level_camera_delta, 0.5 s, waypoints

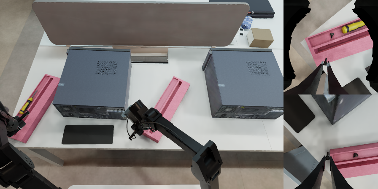R -11 907 340, -24 95 20, 64 0 77, 12. L -598 906 331, -22 96 18, 63 0 78, 12. Camera 999, 1 86 50, 100 -1 0

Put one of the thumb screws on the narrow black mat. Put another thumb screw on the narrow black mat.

R361505475513488516488 L652502510516553511488
